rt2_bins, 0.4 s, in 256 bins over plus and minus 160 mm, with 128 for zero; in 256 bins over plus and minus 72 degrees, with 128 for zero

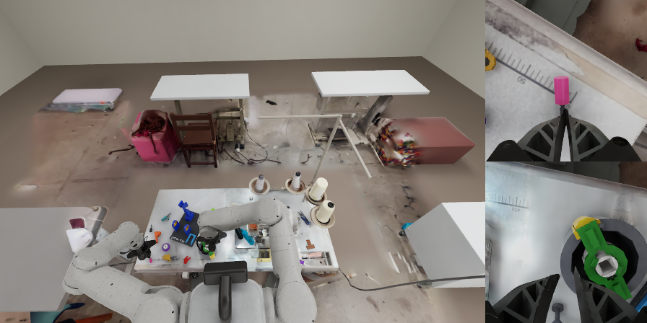R 321 103 100, 0 1 -100, -11 99 1, 19. L 300 477 17, -12 -7 -99, -50 86 0, 4. Camera -71 -56 1216, 66 -2 -75, -5 -100 -2

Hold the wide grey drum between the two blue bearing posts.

0 128 128 128 128 128 128 195 128 128 127 128 128 128 255
